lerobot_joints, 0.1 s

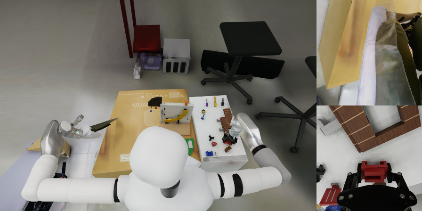R joints 28 67 -44 -87 -11 37 73, 362 -445 17, 0 -1 -100, -42 -91 1, 43. L joints -38 85 55 -82 -31 0 -66, 384 417 113, 19 -48 -86, 19 -84 51, 70. Camera -160 33 1250, 56 -1 -83, -4 -100 -1
{"right_j1.pos": 28.0, "right_j2.pos": 66.6, "right_j3.pos": -43.6, "right_j4.pos": -86.6, "right_j5.pos": -10.7, "right_j6.pos": 37.4, "right_j7.pos": 72.6, "right_grip.pos": 61, "left_j1.pos": -37.6, "left_j2.pos": 84.7, "left_j3.pos": 54.5, "left_j4.pos": -82.0, "left_j5.pos": -31.4, "left_j6.pos": 0.4, "left_j7.pos": -66.0, "left_grip.pos": 100}

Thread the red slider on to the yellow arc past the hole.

{"right_j1.pos": 19.2, "right_j2.pos": 61.6, "right_j3.pos": -29.8, "right_j4.pos": -86.6, "right_j5.pos": -20.3, "right_j6.pos": 35.9, "right_j7.pos": 78.8, "right_grip.pos": 0, "left_j1.pos": -37.6, "left_j2.pos": 84.7, "left_j3.pos": 54.5, "left_j4.pos": -82.0, "left_j5.pos": -31.4, "left_j6.pos": 0.4, "left_j7.pos": -66.0, "left_grip.pos": 100}
